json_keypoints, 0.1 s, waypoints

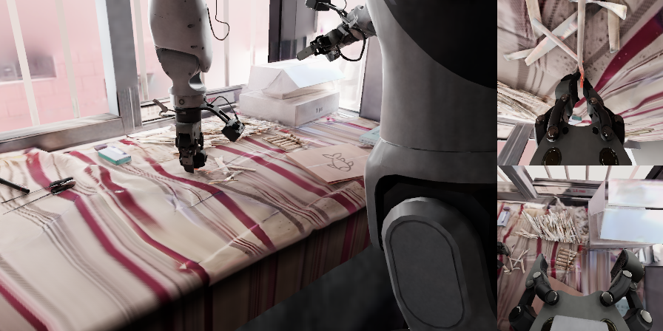R 459 -243 224, 82 13 -56, 14 -99 -3, 121. L 451 156 14, 0 0 -100, -64 77 0, 4. Camera -286 621 397, 69 -60 -40, -65 -76 1
{"right": {"points": [360.7, -258.0, 291.0, 449.7, -173.0, 226.2, 468.8, -312.3, 222.4]}, "left": {"points": [451.1, 156.1, 133.8, 442.9, 165.8, 13.8, 458.4, 147.1, 13.7]}}

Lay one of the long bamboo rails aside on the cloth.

{"left": {"points": [453.9, 156.4, 156.6, 447.3, 164.6, 36.6, 460.2, 149.3, 36.5]}}
